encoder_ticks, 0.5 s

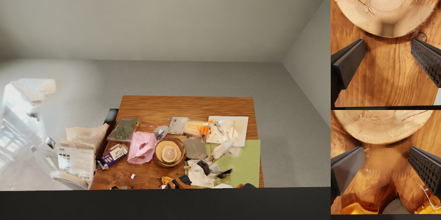R joints 123 -113 -114 2 10 30 -67, 228 35 16, 1 21 -98, 100 0 1, 59. L joints -82 -87 143 -62 -3 45 40, 224 177 9, 0 -20 -98, -100 0 -1, 62. Torso joints 353. Base. Camera 57 1 1109, 62 -1 -78, -1 -100 0
3443,765,752,2069,2164,2395,1289,59,1115,1061,3673,1343,2011,2565,2502,62,353,0,0,2048

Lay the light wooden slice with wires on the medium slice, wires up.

3468,745,765,2145,2155,2354,1299,60,1118,1054,3674,1341,2022,2569,2496,60,353,0,0,2048
